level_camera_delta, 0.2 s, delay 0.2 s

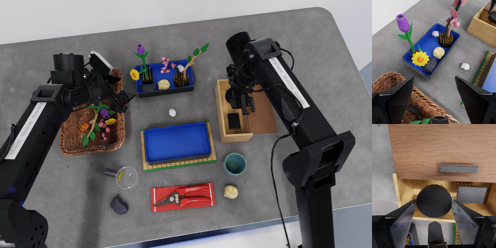R 152 662 351, -2 99 11, 7 11 -99, 56. L -174 609 347, 51 70 50, 69 0 -72, 69. Camera 743, 0 93 36, 100 0 0

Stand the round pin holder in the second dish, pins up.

R502470496503500500460 L500500500500500500501
